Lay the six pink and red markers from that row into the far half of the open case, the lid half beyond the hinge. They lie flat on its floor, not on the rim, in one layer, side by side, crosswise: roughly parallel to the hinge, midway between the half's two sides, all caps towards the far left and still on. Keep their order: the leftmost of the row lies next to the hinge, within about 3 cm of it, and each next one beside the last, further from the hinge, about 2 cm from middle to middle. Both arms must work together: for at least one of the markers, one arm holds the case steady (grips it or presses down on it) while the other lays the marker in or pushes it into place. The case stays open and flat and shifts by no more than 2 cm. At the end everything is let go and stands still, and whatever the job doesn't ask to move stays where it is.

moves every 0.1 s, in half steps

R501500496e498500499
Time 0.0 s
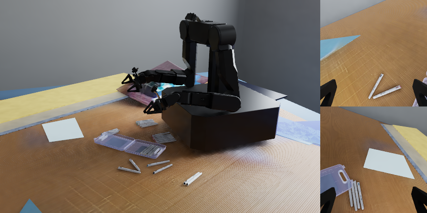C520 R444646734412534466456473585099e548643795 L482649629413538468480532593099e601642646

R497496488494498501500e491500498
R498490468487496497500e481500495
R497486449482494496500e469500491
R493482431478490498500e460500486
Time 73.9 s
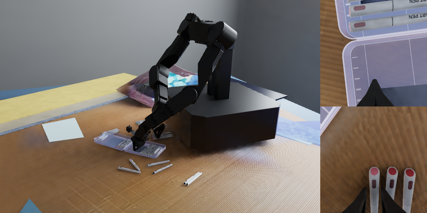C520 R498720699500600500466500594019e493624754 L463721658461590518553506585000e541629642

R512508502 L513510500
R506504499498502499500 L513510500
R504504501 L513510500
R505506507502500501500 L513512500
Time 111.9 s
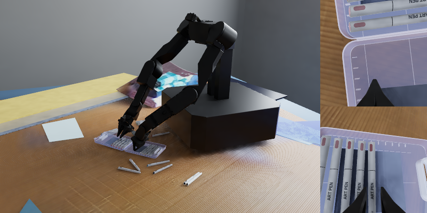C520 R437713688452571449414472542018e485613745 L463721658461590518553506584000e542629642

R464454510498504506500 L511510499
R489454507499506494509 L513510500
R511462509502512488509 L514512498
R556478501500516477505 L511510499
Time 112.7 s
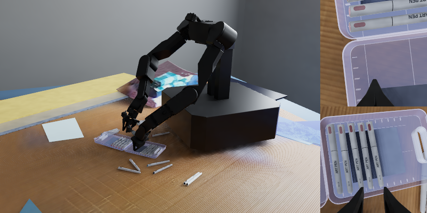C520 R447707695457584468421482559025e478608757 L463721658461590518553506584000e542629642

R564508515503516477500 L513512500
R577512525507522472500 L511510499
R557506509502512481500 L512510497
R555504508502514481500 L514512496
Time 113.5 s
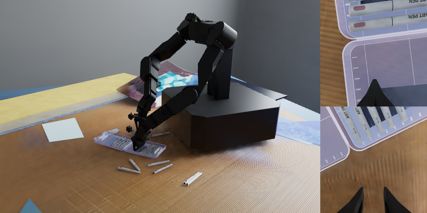C520 R469710704479597491439495579025e480611762 L463721658461590518553506584000e542629642

R567508525508526473500 L514512498
R573508507506522474500 L511510499
R571506490500516477500 L512510497
R558502482498510483500 L512510497
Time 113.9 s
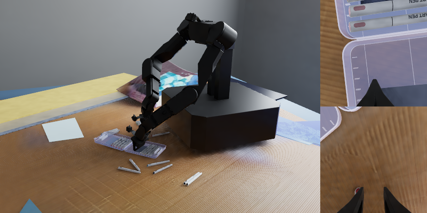C520 R480713709493600499452498588025e482614764 L463721658461590518553506584000e542629642

R550502486500508484500 L511510499
R543504494500508487500 L513512500
R532506498499506492500 L512512497
R532506492498502493500 L512512497
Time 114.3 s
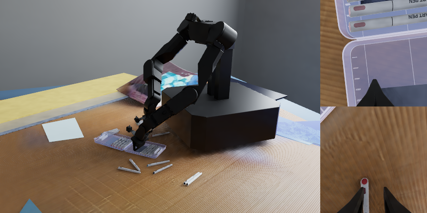C520 R486714709499600501456499590025e484617763 L463721658461590518553506584000e542629642

R530504485 L514512496
R528502481 L514512496
R524506483 L514512496
R514508488 L514512496
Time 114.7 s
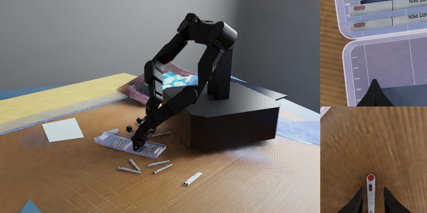C520 R489715708500600500455500589025e485618762 L463721658461590518553506584000e542629642

R512510497 L514512496
R510512503501500498500 L512512497
R509510505 L512510497
R506506499 L514512496
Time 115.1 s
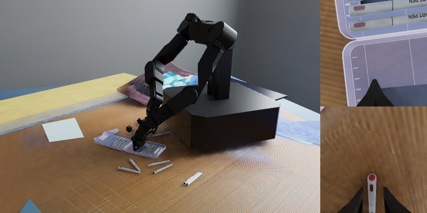C520 R490716708500600501455500589025e486619762 L463721658461590518553506584000e542629642

R506504499 L512512497
R506504499 L512510497
R506504499 L514512496
R506504499 L512512497
R506504499 L512510497
L514512496
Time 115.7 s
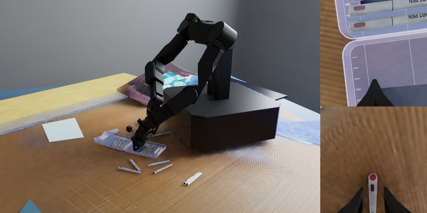C520 R490717708500600501455500589025e486619762 L463721658461590518553506584000e542629642

L512512497
L512512497
L514512496
L514512496
L512510497
L512512497
R505504504 L512512497
R508508506502502501500 L514512496
R515512510 L514512496
R518512509 L514512496
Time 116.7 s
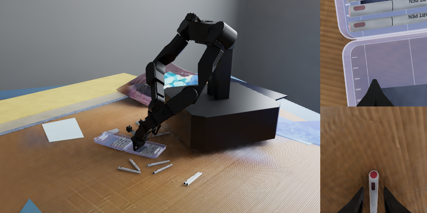C520 R493719709501600501455500590025e488620762 L463721658461590518553506584000e542629642

R518512509 L514512496
R515512510 L512512497
R514512511 L512510497
R513510510502500501500 L514512496
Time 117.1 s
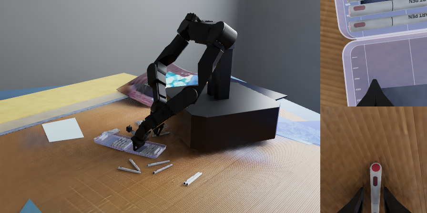C520 R497721710501600501455500590025e490622763 L463721658461590518553506584000e542629642

R507508508 L512512497
R502504507 L512512497
R499502504502500501474 L514512496
R498500503502500501474 L515512494
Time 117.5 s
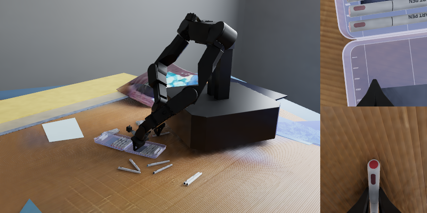C520 R498722711501600502456499590011e491623763 L463721658461590518553506584000e542629642

R497500500502500501489 L514512496
R497500500499500502490 L512512497
R496500499499500502490 L512512497
R498500503502500501490 L514512496
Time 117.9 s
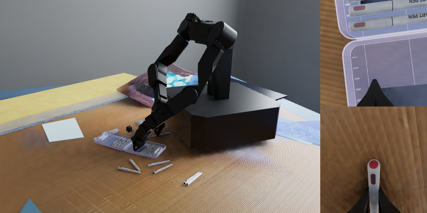C520 R498722711501600502456499590011e490623763 L463721658461590518553506584000e542629642

R475486493500500503490 L515512494
R451470481498500506490 L514512496
R449470477497500508490 L512510497
R441462494498498506490 L512510497
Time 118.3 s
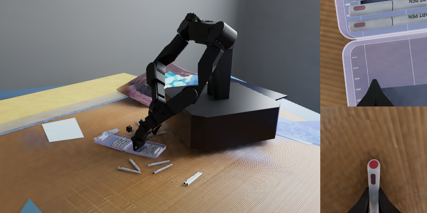C520 R492719709498600502456498590011e487620762 L463721658461590518553506584000e542629642

R448458515502496501490 L512512497
R429458515500484503490 L512510497
R416464515500470503490 L514512496
R442478512502480504490 L512512497
